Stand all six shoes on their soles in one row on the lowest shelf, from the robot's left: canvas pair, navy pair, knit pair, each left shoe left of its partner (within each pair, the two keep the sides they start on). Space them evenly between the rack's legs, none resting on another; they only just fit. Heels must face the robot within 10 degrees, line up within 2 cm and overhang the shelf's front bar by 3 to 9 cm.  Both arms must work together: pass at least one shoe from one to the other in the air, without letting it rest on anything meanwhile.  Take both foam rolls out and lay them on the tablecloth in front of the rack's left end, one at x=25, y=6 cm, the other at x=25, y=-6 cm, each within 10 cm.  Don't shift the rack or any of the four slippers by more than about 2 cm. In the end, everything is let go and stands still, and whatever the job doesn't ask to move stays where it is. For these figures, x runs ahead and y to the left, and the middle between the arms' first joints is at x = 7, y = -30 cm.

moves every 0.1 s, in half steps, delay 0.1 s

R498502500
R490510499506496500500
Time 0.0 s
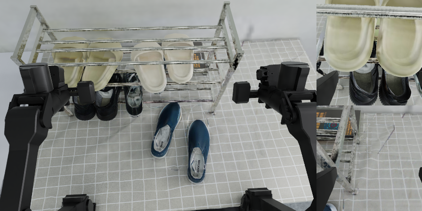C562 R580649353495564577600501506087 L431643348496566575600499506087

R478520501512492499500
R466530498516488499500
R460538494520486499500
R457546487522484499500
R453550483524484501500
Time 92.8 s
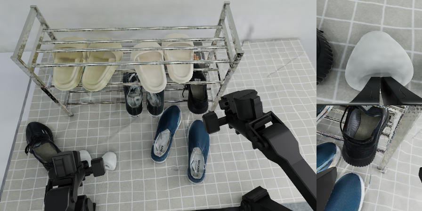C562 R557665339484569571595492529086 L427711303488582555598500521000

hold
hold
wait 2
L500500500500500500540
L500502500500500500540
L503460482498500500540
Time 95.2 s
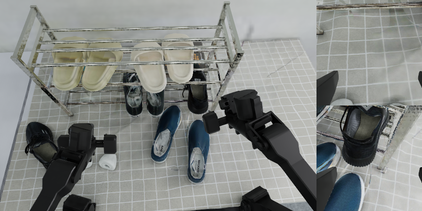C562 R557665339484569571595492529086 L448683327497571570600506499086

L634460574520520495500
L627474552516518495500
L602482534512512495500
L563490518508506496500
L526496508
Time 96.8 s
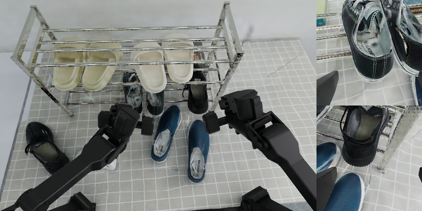C562 R557665339484569571595492529086 L476680344509561579599503487086

L503554578502490498500
L502526538
L500504508
hold
hold
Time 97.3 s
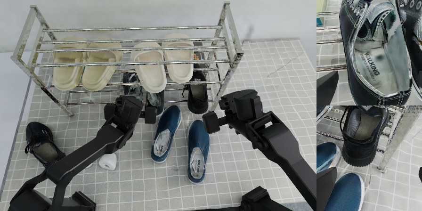C562 R557665339484569571595492529086 L477687354505560579600502492086

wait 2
L502500502500500500460
L500502500500500500460
L500502500500500500460
L500500500500500500460
L502492500500500500460
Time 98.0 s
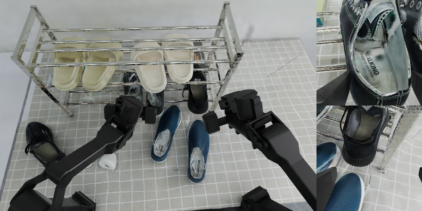C562 R557665339484569571595492529086 L477687354505560579600502492059

L500478500500500500460
L500484500
L500490502
L500496502
L500496502
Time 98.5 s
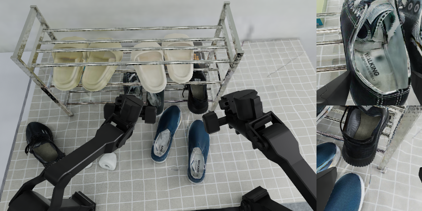C562 R557665339484569571595492529086 L477685354506561579600502491059

L500494502
L502496500
L502494502
L502496502
L500496502
L502494502
hold
L500494502
L502496502
hold
L500496502
L500494502
L500496502
L500496502
L500496502
L500496502
L500496502
hold
L502496502
L502496502
L500496500
L488496503
L458494503500498500490
L418496503500496500490
L388496497500494500490
L376498489
L381496479502496502490
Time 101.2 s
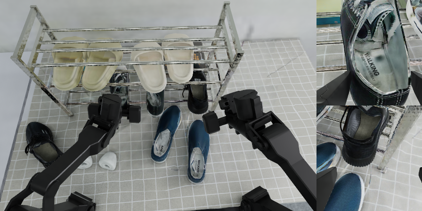C562 R557665339484569571595492529086 L456685353503562578600502495059

L395498474504496502490
L419500473506496502490
L451498483
L482496493
L498494500
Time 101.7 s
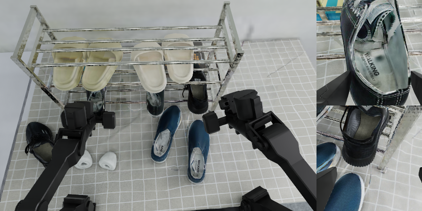C562 R557665339484569571595492529086 L439686348501561579600502497059

L502494502
L500496502
hold
L500496502
L500496502
hold
L500496502
L500496502
L500496502
L500496502
L500496502
L500496502
hold
L500494502
L500496502
L502496502
L500494502
L500496502
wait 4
L492498506
L469500514500504502490
L442500525500508502490
L420498529500512502490
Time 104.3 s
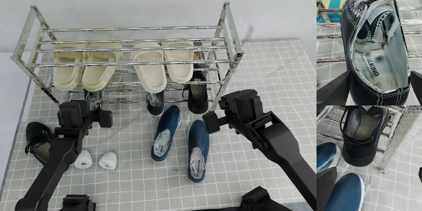C562 R557665339484569571595492529086 L433685351503561579600503494059

L412496525502512500490
L419494517504510500490
L445496509504506500490
L478500503
hold
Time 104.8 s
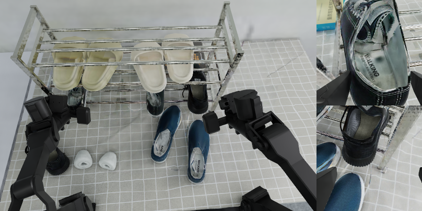C562 R557665339484569570595492529086 L417685355508559580599502489059

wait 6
L500502500
L500506500
L500508502
L498508500
L498510500
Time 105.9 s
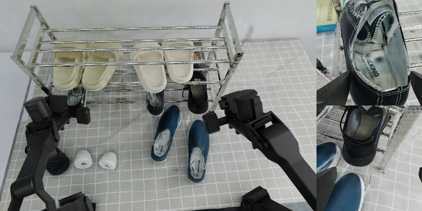C562 R557665339484569570595492529086 L417685355508558581599503488059

L498512498
L498510498
L500512498
L500514498
L500500500500500500490
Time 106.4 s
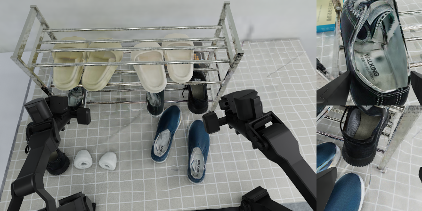C562 R557665339484569570595492529086 L417686355508558581599503488059

L500500500
L500506498
L500506498
hold
L500504498
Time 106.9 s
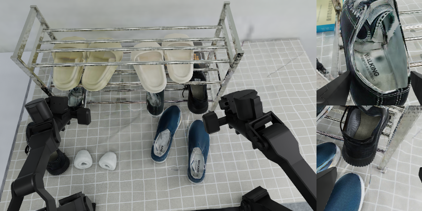C562 R557665339484569570595492529086 L417687355508557581599503488059

L500504500498500500528
L500504500498500500528
L498504500498500500526
L498502498500498500506
L494482472500496500500
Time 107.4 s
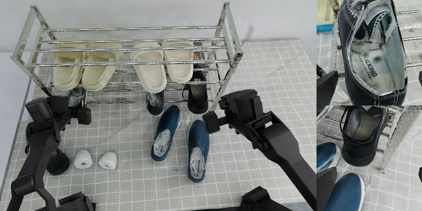C562 R557665339484569570595492529086 L418687355509558581599502487086

L493464444498494500500
L490456431498492500500
L492456431498492502500
L519458457502484500500
L543458483506474498500
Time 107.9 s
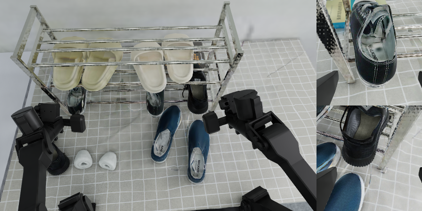C562 R557665339484569570595492529086 L417675342503557582600503494086

L554458495508468496500
L553460493506468496500
L553460493506470496500
L551458493506470496500
L528476496504482498500
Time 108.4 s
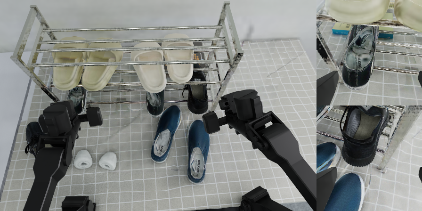C562 R557665339484569570595492529086 L432664341482551584598501521086

L508496498500492500500
L498506500
L500504500
hold
L498504500
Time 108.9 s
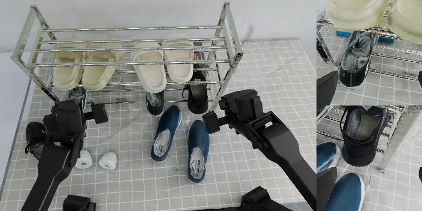C562 R557665339484569570595492529086 L433663341479551583597501524086

L498504500
L498504498
hold
hold
L498504500
L498506500
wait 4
L512504505498504500500
L547508515498514500500
L593516528496526498500
L636524530496536498500
L667532520494542498500
L684536503494546500500
